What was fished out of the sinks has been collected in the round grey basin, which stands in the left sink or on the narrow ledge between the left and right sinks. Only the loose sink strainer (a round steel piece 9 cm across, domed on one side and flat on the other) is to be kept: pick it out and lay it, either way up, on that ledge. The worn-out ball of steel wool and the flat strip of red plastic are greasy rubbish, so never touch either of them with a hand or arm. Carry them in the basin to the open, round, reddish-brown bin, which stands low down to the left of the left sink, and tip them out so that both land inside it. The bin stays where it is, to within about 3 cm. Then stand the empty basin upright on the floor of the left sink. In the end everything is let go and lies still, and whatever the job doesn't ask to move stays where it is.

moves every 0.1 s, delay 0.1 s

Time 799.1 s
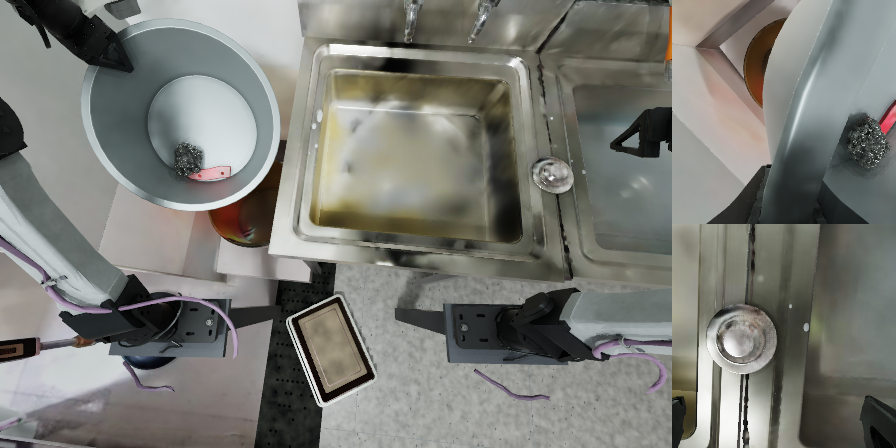C574 R624603316500595531600501498089 L398605360513598515573500432014

L494512516503509500490
L495515514502509500490
L496516514502509501490
L495520518502510502490
L497515515502508501490
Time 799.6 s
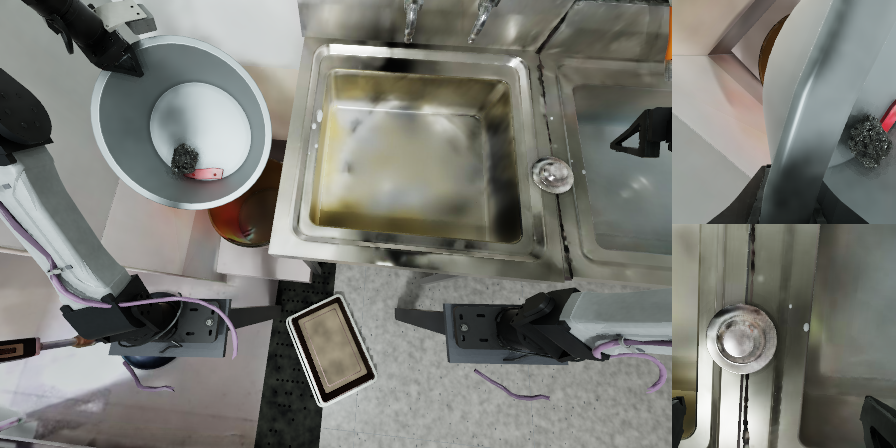C574 R624603316500595531600501498089 L395615367509599515565505424014

L499517515502508502490
L501517516503508503490
L501521520503509504490
L503514517503508502490
L506517518503508503490
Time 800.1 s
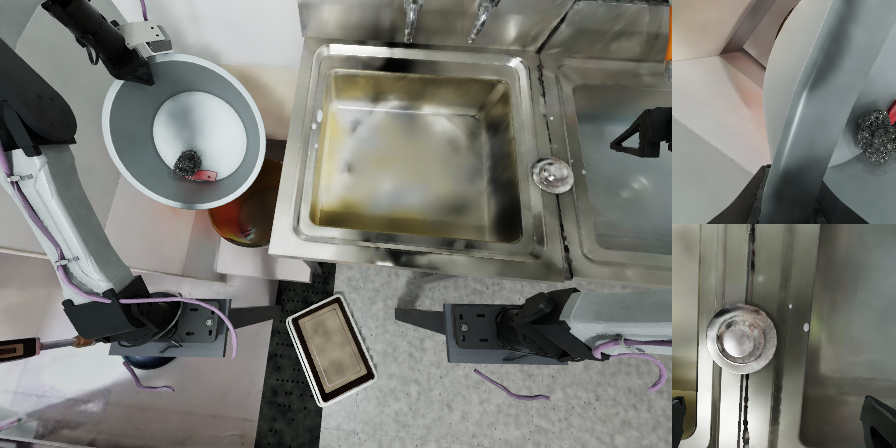C574 R624603316500595531600501498089 L391629374503599515557511419014

L506518518504509504490
L506521522505509506490
L505515518504507505490
L506517519505507506490
L506517521506508508490
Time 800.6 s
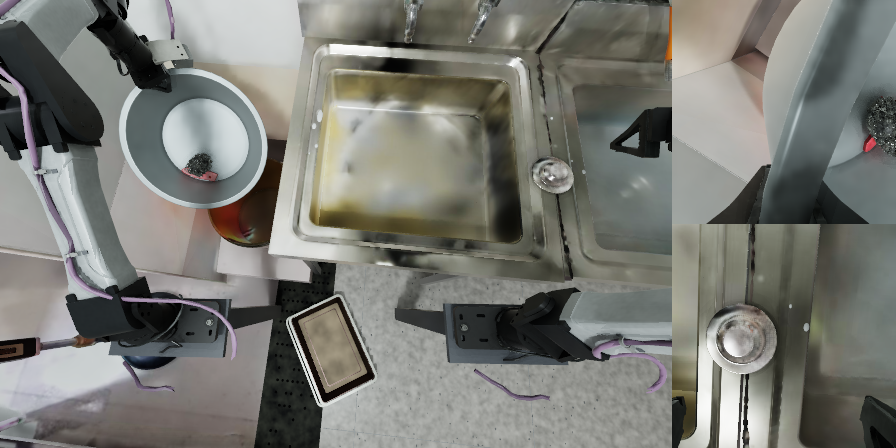C574 R624603316500595531600501498089 L392643381495598517547517413014

L506521526507508510490
L505517520506507507490
L507521518506506508490
L506516517507506509490
L505514518508505510490
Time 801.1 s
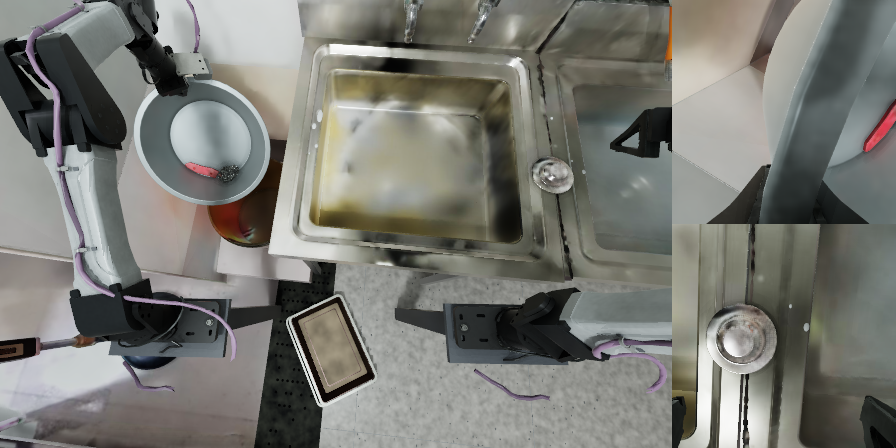C574 R624603316500595531600501498089 L395653387486596524536528411014

L505512519508505509490
L505510516508504508490
L503506513507504508490
L502502511507503507490
L501499512507502507490
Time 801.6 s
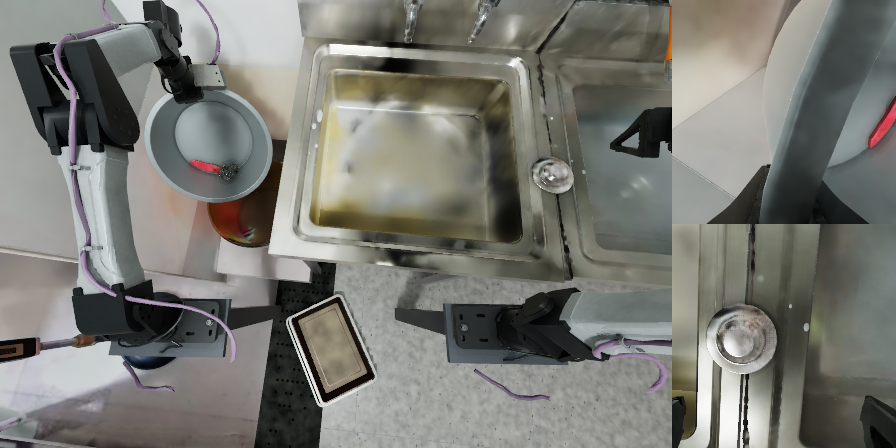C574 R624603316500595531600501498089 L398661391478592531528537411014

L501497513507502506490
L501496512507502506490
L501498511507502506490
L501498509506502506490
L500495509505501504490
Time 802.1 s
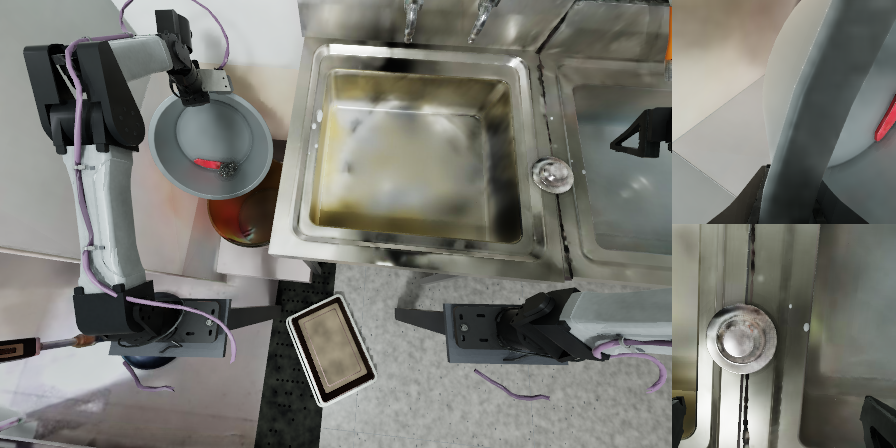C574 R624603316500595531600501498089 L399664393474589536523543413014

L498491509504501503490
L497490508504500502490
L497489507503500502490
L497490507503500502490
L497490506503500502490
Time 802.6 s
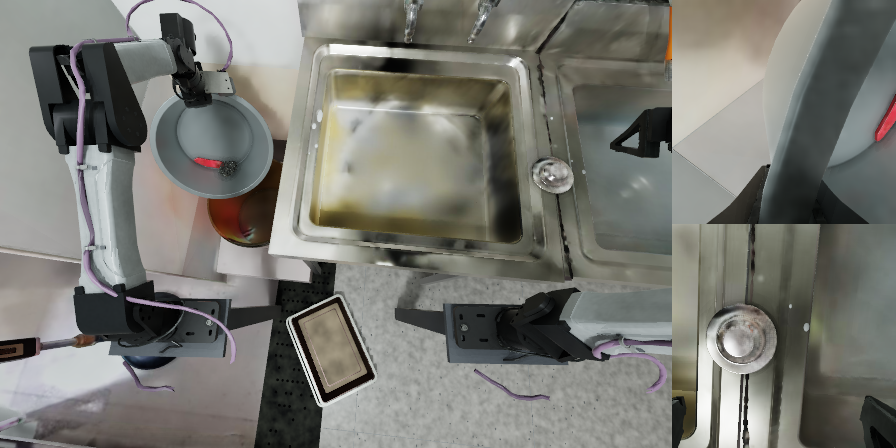C574 R624603316500595531600501498089 L399664394473588538522544413014

L498491505
L499491505
L500492504
L500493502
L500493502
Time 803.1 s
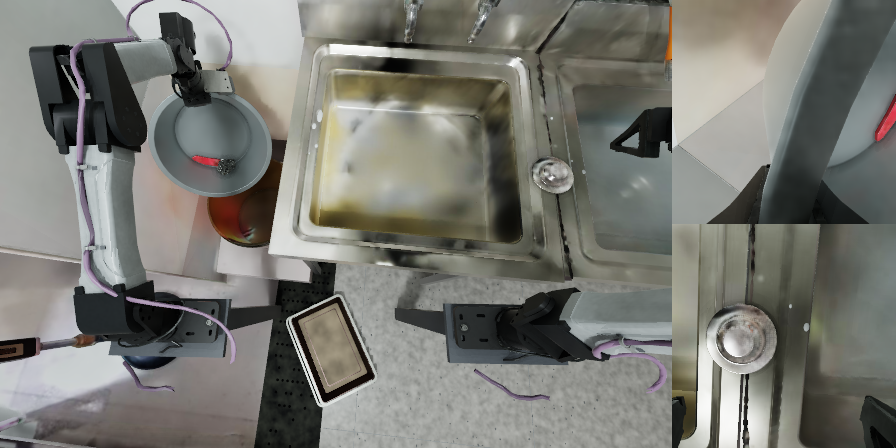C574 R624603316500595531600501498089 L399663395471587539522546414014

L500494502
L500494502
L500494502
L500494502
L500494502
L500494502
L500494502
L500495502
L500495502
L500495502
L500496501
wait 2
L500502499
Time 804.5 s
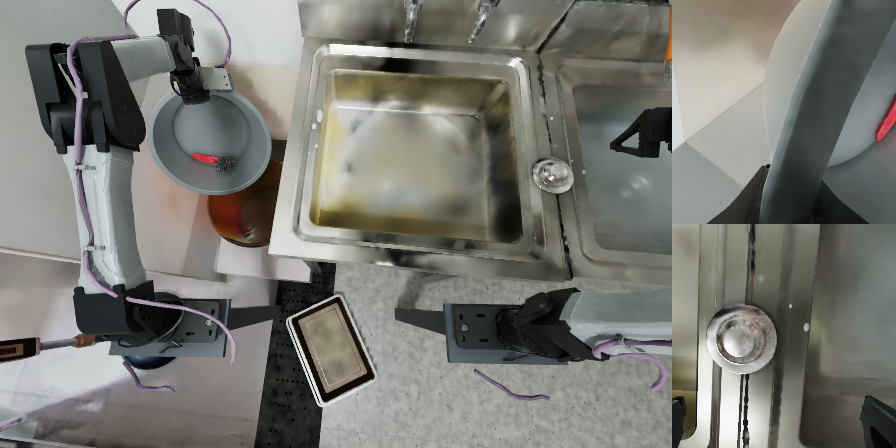C574 R624603316500595531600501498089 L398662395471587540522547414014

L500503499
L500502499
L500502499
L500503499
L500502499
L500502499
L500502499
L504505500502501503490
L507508501505501506490
L511510502509502510490
L515506506513503512490
L515496510517503513490
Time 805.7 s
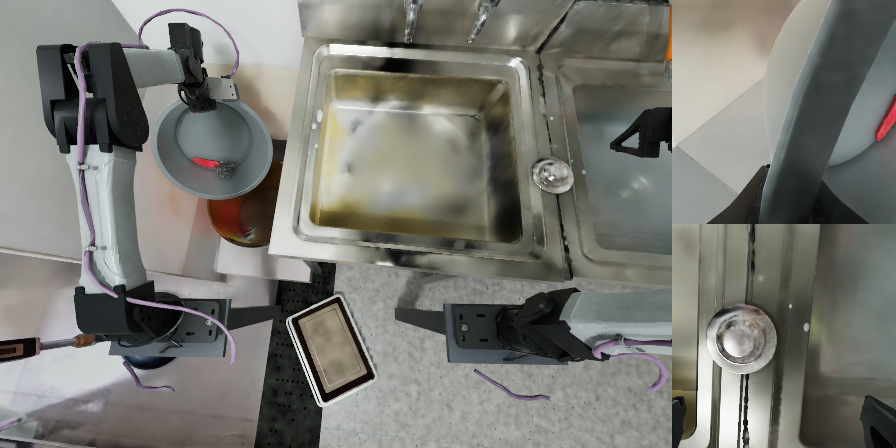C574 R624603316500595531600501498089 L402669391467585541516548414014

L512486514521503514490
L509475513524501514490
L506468510526500514490
L504461505528499513490
L503456501529499512490
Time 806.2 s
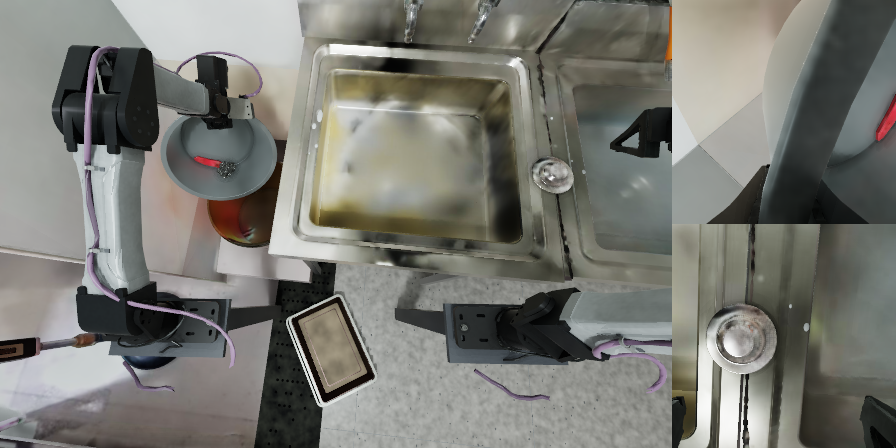C574 R624603316500595531600501498089 L408671387460574554504561421014

L500449497530498510490
L499443495531498509490
L497436494533497506490
L497431494534497504490
L497428493535497502490
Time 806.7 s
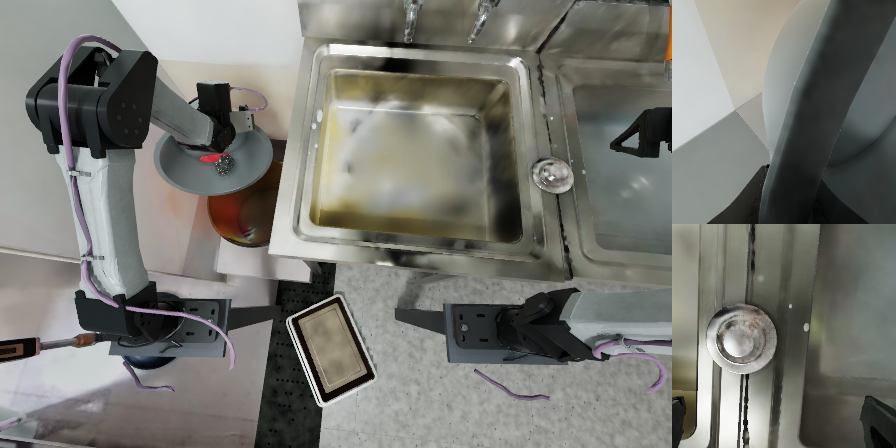C574 R624603316500595531600501498089 L410660376455555570496577437014

L497427493535497501490
L497426491536497501490
L498425490536497500490
L498427490535496499490
L499428491534496498490
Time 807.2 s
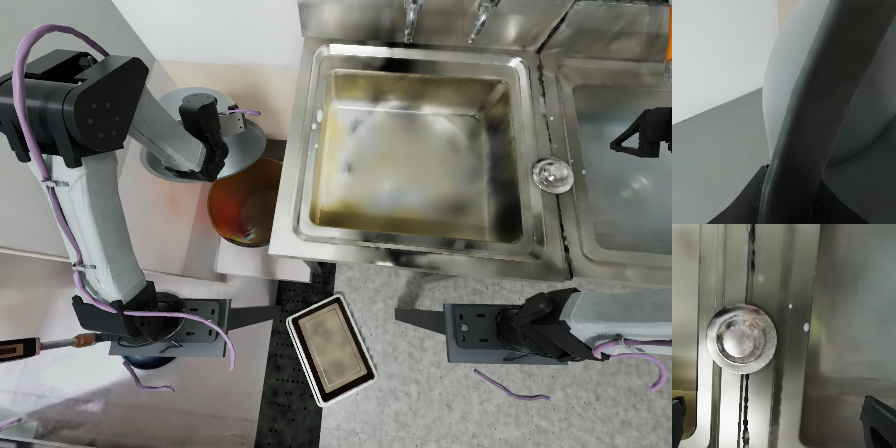C574 R624603316500595531600501498089 L409643367453535581494590458014

L499440498528497498490
L500453504523498498490
L500465507518498498490
L500474505515499498490
L502464506513500494490
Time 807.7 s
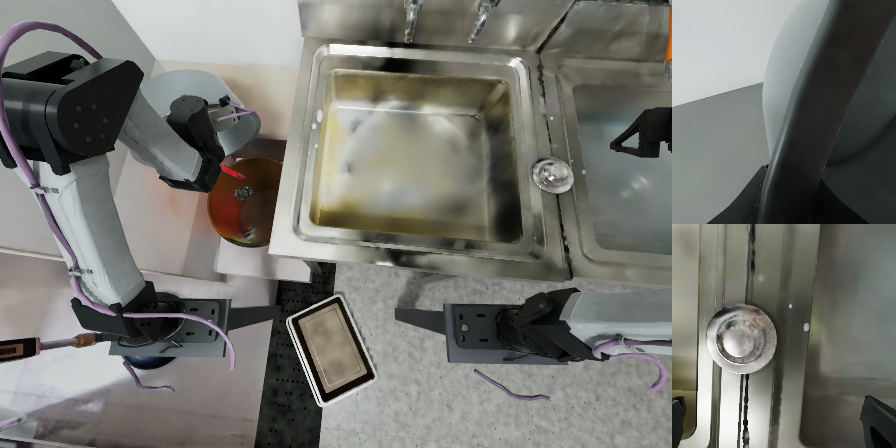C574 R624603316500595531600501498089 L409634366451523584494595471014

L504451508513502489490
L505431509512505481490
L507422510512507475490
L509425506509509471490
L506438501505509470490
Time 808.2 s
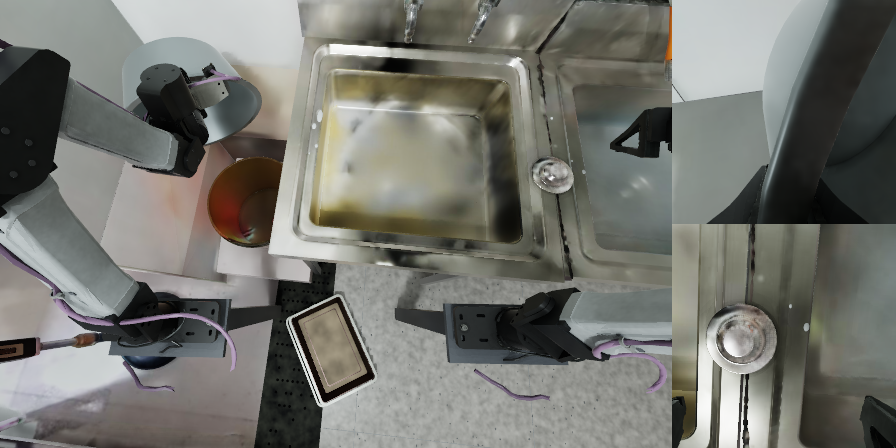C574 R624603316500595531600501498089 L411607368459520589510598483013

L504472500500508477490
L504497503498506484490
L505510507498504490490
L505508509500503493490
L503498511504502494490
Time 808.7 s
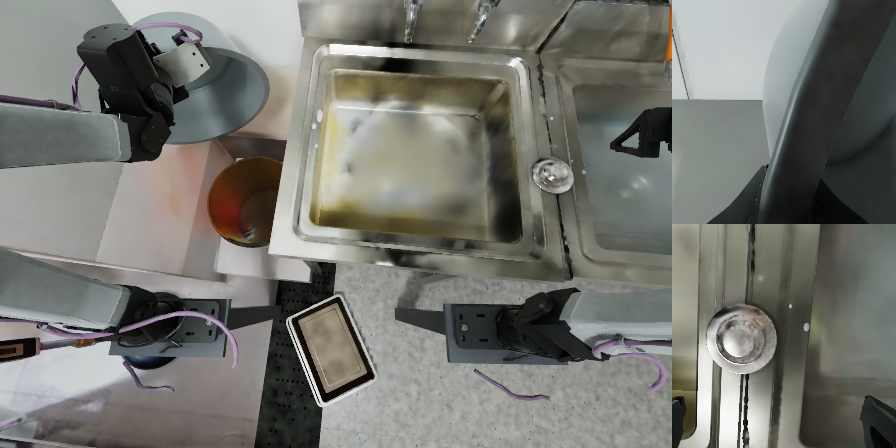C574 R624603316500595531600501498089 L411601365466529589524595478013

L503493512506501494490
L502491512507501495490
L501491510506500497490
L500491507506500498490
L499491504504500499490
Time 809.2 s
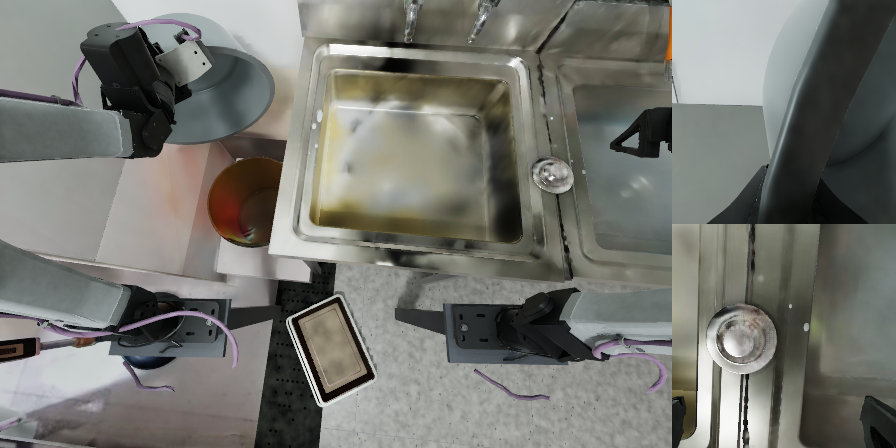C574 R624603316500595531600501498089 L412602367469530590528594478013

L499493502503500500490
L499495501
L500497500
hold
hold
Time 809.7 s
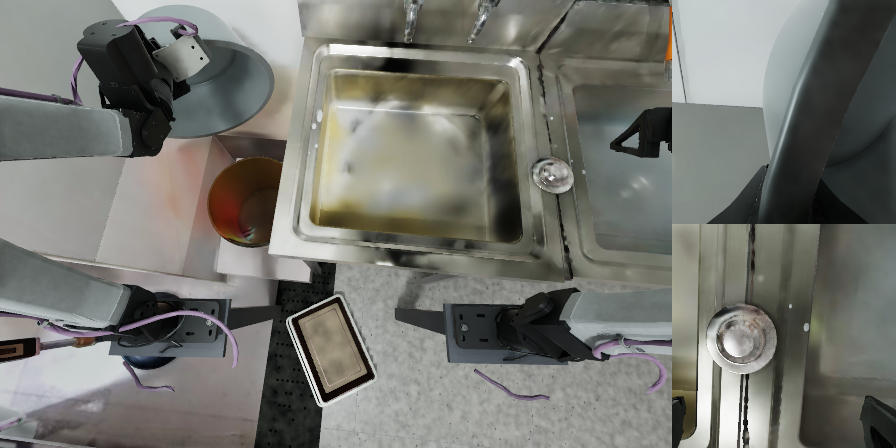C574 R624603316500595531600501498089 L412600368469527591529594482013

hold
L501489497500501496490
L501478494500502491490
L501471492500503488490
L502466491500503487490
L504460486500503482490
L506459480497504477490
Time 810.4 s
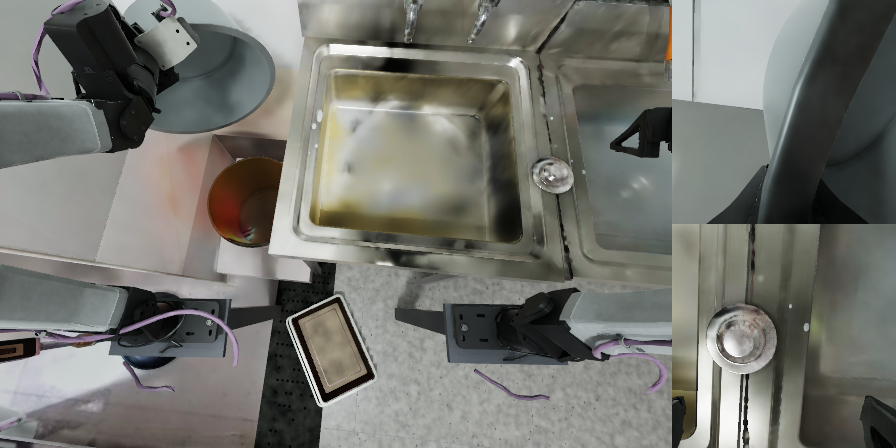C574 R624603316500595531600501498089 L411589367473528592539591484013

L508462473494504473490
L511464469493504471490
L516474466491503469490
L519483463488502469490
L524494461486501469490
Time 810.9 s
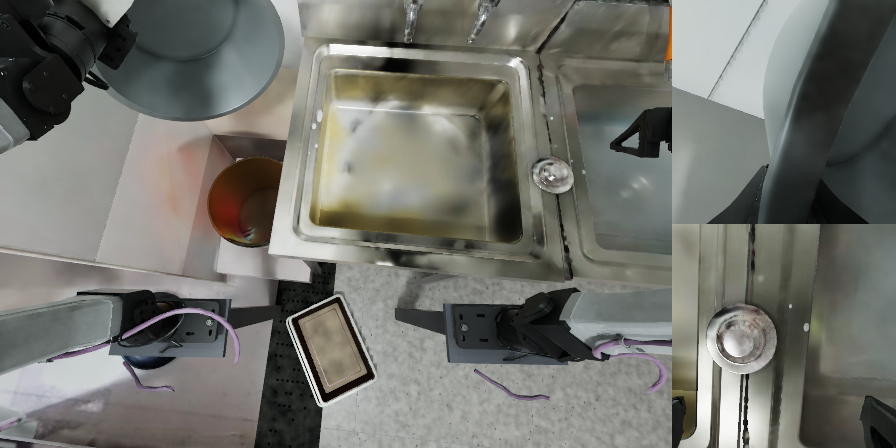C574 R624603316500595531600501498089 L414569358485532593564575484013

L526500460484500469490
L532506459483499469490
L538510459483498469490
L542515459482497470490
L542518459482496471490
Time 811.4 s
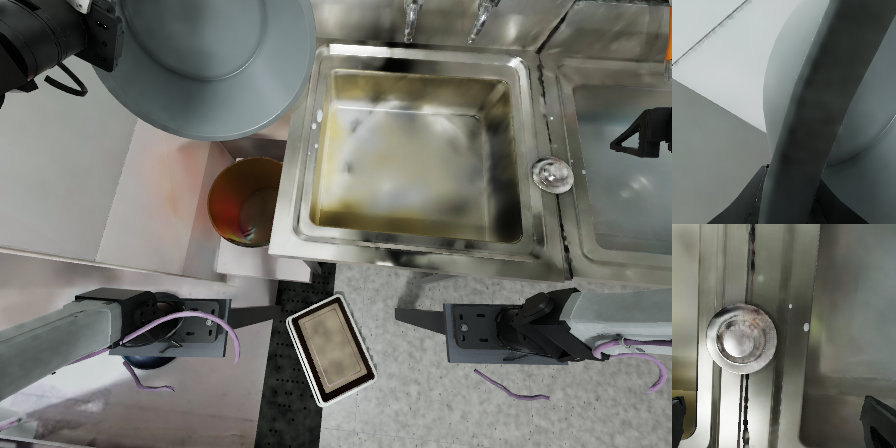C574 R624603316500595531600501498089 L422566348495545589583551479013

L529516467484496478490
L526517468484494480490
L527517467484493481490
L525515469486493483490
L529517467485494482490
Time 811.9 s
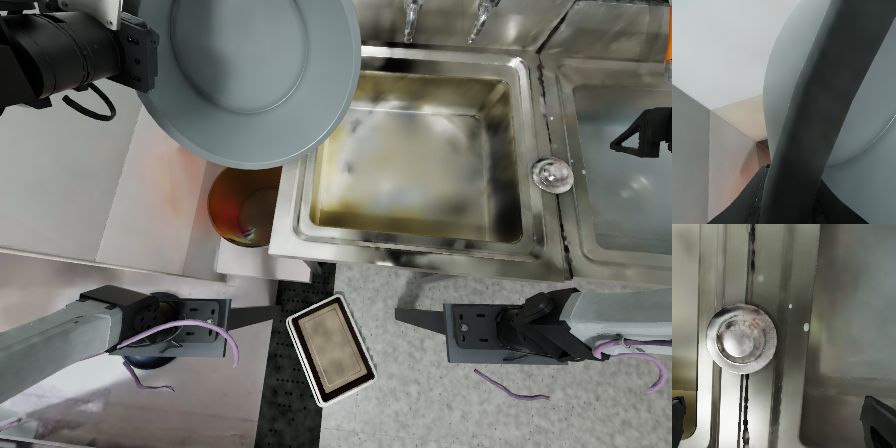C574 R624603316500595531600501498089 L437572337505560580594524476013

L529518466484492482490
L525516468485492484490
L526517467484492484490
L527520466483491484490
L525520468483492486490
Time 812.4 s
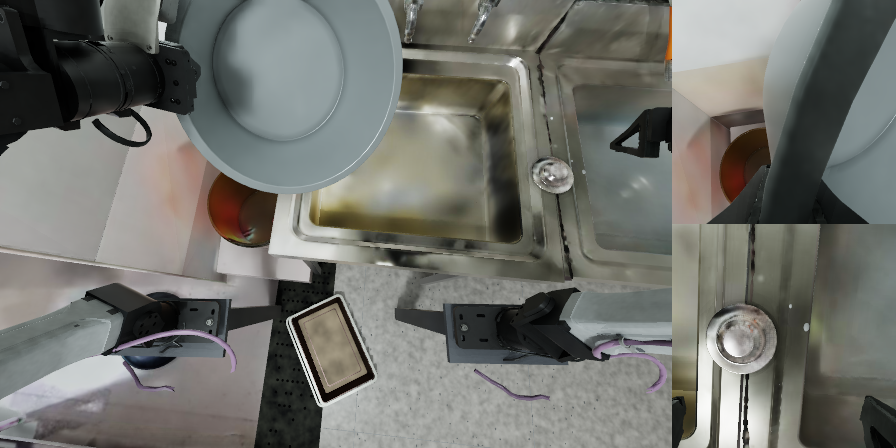C574 R624603316500595531600501498089 L449577329513568572598503480013

L527522468481492486490
L527525468480491487490
L525525470480492488490
L527528468479492489490
L527528466477491490490
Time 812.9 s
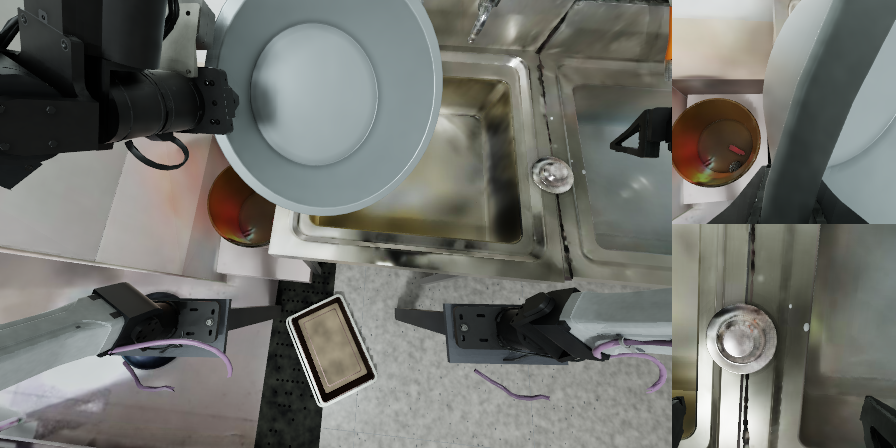C574 R624603316500595531600501498089 L462582320521576562598484487013

L524525469479492491490
L526524468477492491490
L526525466476492491490
L523522469478493493490
L526523467477493493490
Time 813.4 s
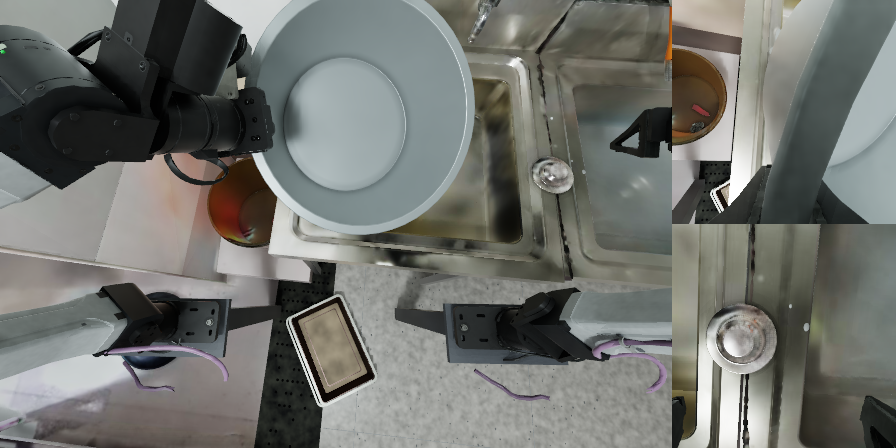C574 R624603316500595531600501498089 L474588313527583548595469499013

L527524466475493493490
L522521469478493495490
L525522469476493495490
L527522469475493495490
L522519473477494496490
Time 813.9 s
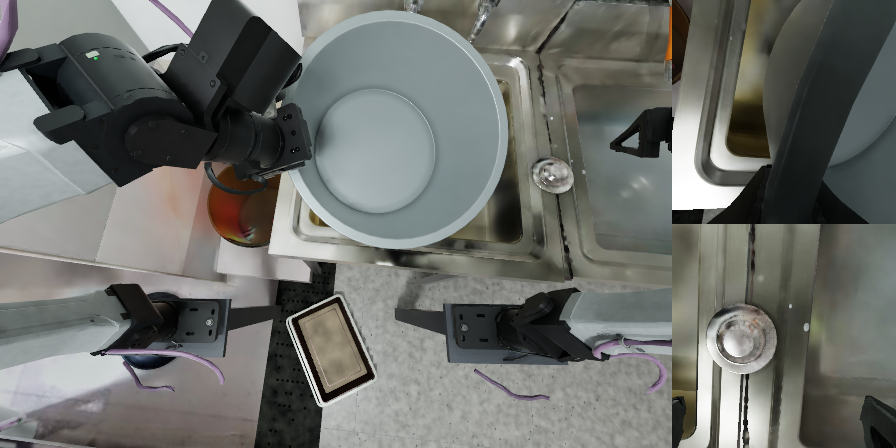C574 R624603316500595531600501498089 L486594307534588534591460514014

L525521473476494496490
L528521474475493495490
L525518477478494496490
L527521481479493496490
L529522486479493495490
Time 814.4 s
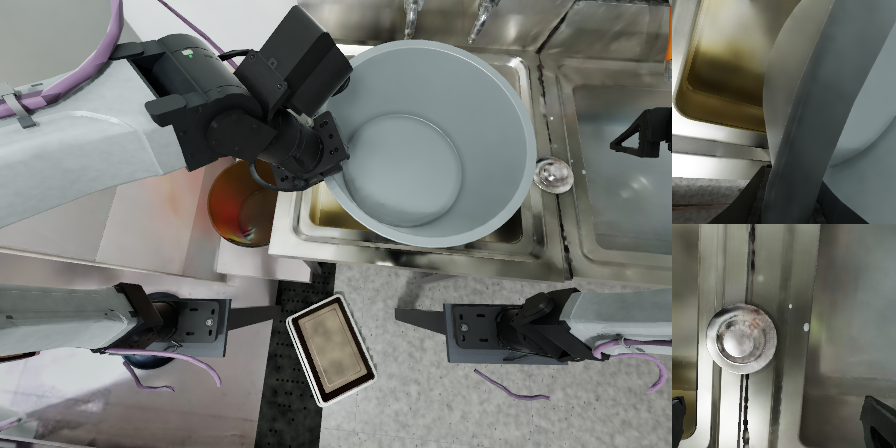C574 R624603316500595531600501498089 L498600304539590518585457531014

L529521489481493495490
L528525497485493495490
L524528502489492495490
L524530508492492495490
L518524506494494496490
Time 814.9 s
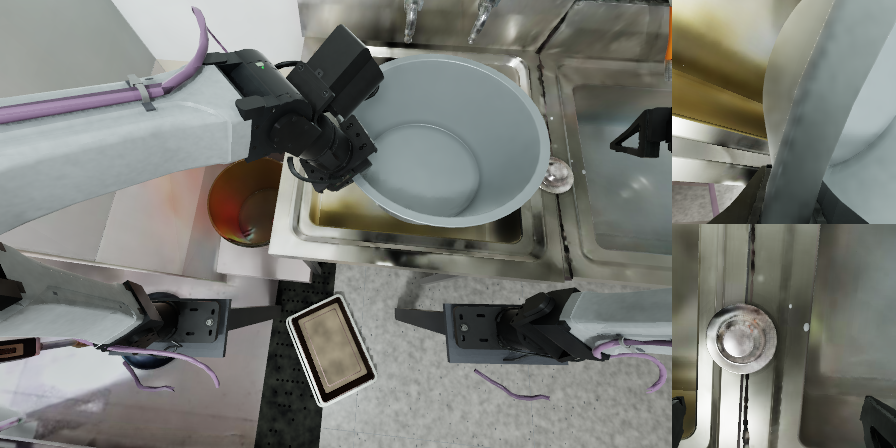C574 R624603316500595531600501498089 L509609308544589513576455547014

L514528506497495498490
L511532507500495499490
L510541510502495500490
L504539506501496503490
L498547501501496505490
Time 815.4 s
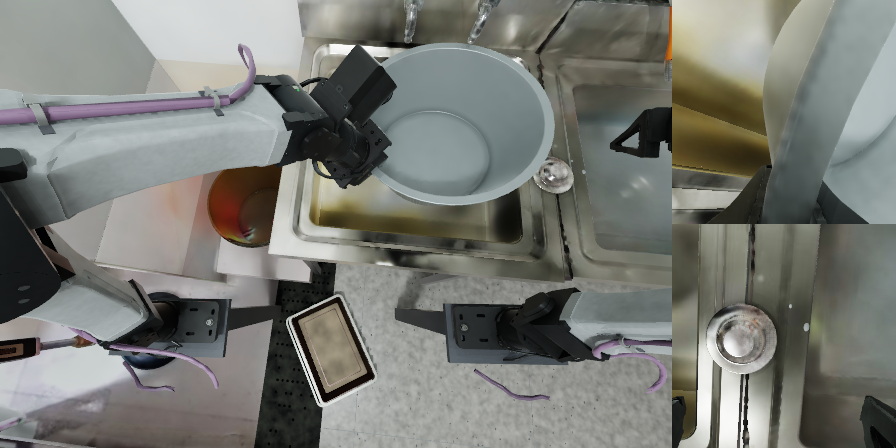C574 R624603316500595531600501498089 L516618316548585521568448552014

L496550499501496506490
L496555499503496506490
L496547496501497506490
L493548494501497507490
L493548493501497506490
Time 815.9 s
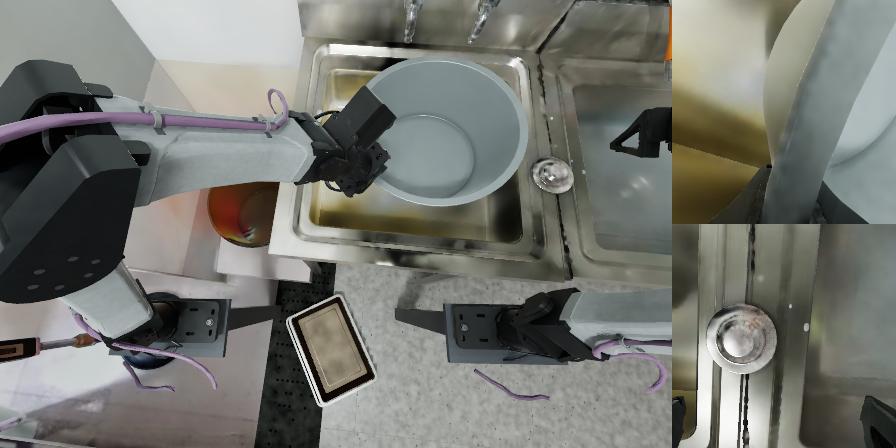C574 R624603316500595531600501498089 L517633318544585527566448554014

L493549493502496506490
L490552490501497507490
L488551487500497508490
L488541487500498507490
L488532488500498506490
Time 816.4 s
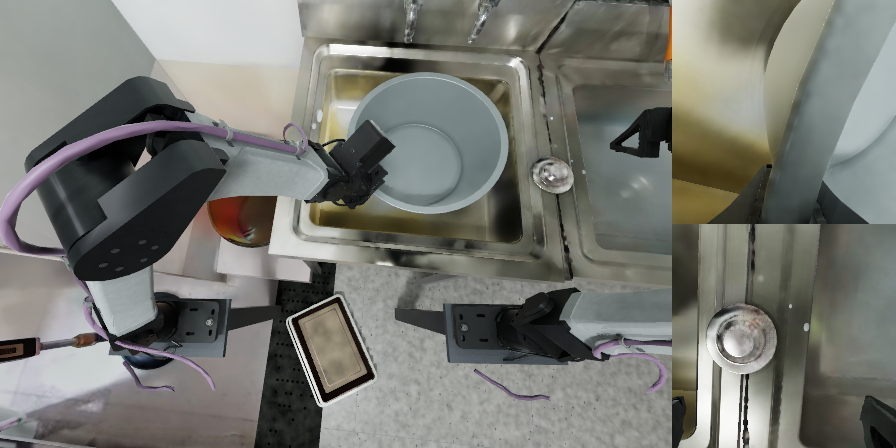C574 R624603316500595531600501498089 L517647318541585532565448556014

L489522490499499505490
L489516491499500505490
L488515490499500506527
L486516489498500507527
L484519487497501508521
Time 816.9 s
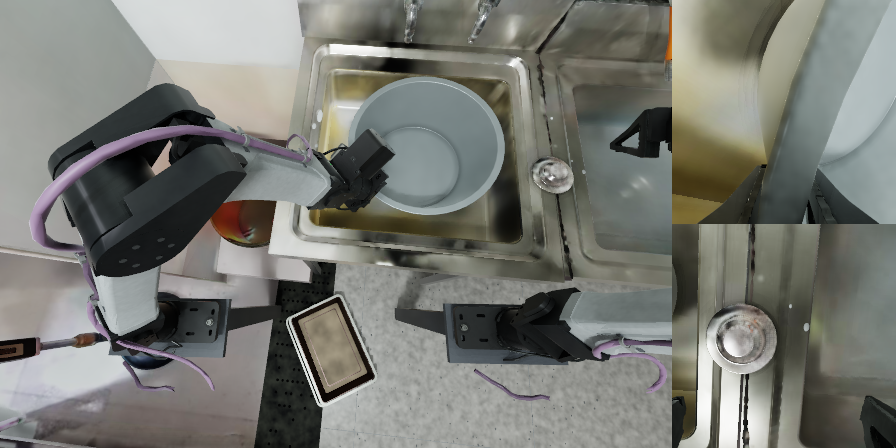C574 R624603316500595531600501498089 L520646321546581537561441554039

L477525482494501512500
L476526480493501513500
L477525481493501512500
L473512479493501511500
L470498478493500510500
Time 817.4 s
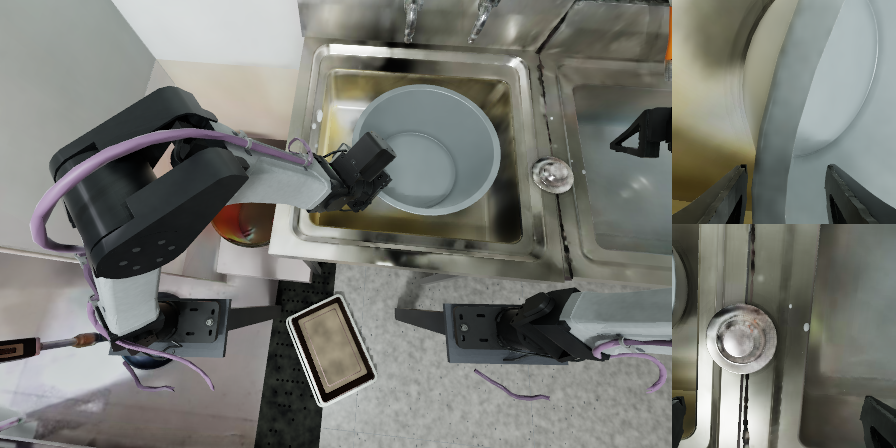C574 R624603316500595531600501498089 L518649318543583536563444554039

L469473477495500508505
L471449478497500506505
L474437480497500504510
L476436481497500504508
L475441482496500506515
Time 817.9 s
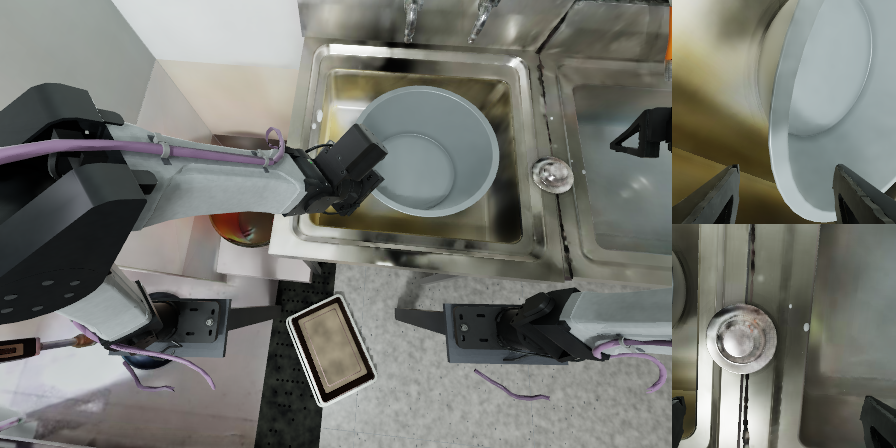C574 R624603316500595531600501498089 L512629313543583536563444554051

L474446481494500508511
L480464485494500508506
L485480489495500506500
L487497490495500506500
L488504491495500506500
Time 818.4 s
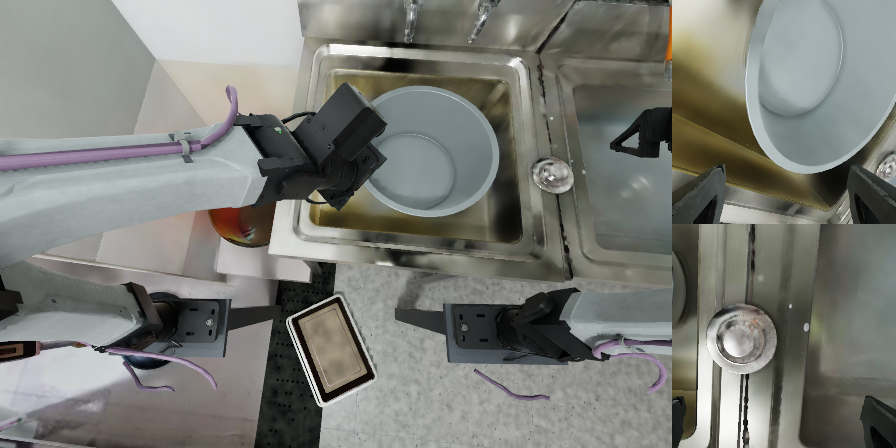C574 R624603316500595531600501498089 L508615310541584535564446554062

L490501493496500505500
L492500494497500504500
L494499495497500503500
L497496497
L500495499
